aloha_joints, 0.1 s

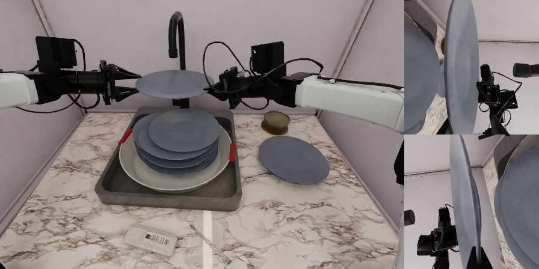R joints 32 115 101 -6 -29 84, 462 -19 284, 45 84 -30, -19 -24 -95, 3. L joints -11 100 82 -3 50 -75, 452 184 305, 45 -87 -21, 11 -18 98, 38. Camera -79 1 563, 77 -1 -64, 0 -100 2
[-0.197, 1.746, 1.433, -0.044, 0.881, -1.313, 0.40, 0.565, 2.015, 1.764, -0.100, -0.499, 1.460, 0.03]

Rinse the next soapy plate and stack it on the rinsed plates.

[-0.166, 1.726, 1.460, -0.177, 0.823, -1.257, 0.40, 0.562, 1.994, 1.730, -0.068, -0.466, 1.435, 0.00]
